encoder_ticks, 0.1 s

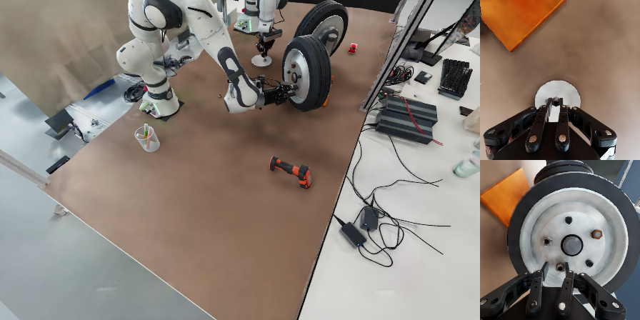R joints -5 31 17 -128 138 114 103, 632 -236 162, 66 75 -2, 7 -4 100, 42. L joints -55 12 -1 -138 2 150 -24, 293 127 72, 0 0 -100, -51 -86 0, 21. Camera 853 -1130 863, -29 48 -83, 87 50 -2
1988,2395,2243,594,3622,3345,3216,42,1427,2185,2042,475,2068,3750,1773,21

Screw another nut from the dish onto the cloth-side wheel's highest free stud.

2035,2379,2196,579,3652,3318,2850,42,1427,2185,2042,475,2068,3750,1773,0
